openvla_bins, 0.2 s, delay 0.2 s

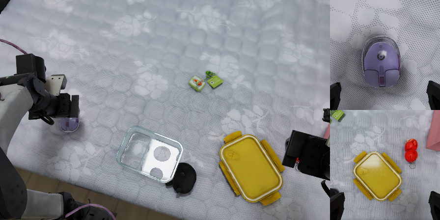R 300 81 508, 14 -9 99, 96 26 -11, 90. L -320 5 780, 0 21 98, 100 -4 1, 89. Camera 806, 0 -38 -92

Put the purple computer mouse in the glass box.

128 128 128 128 128 128 255 128 128 129 128 128 128 255
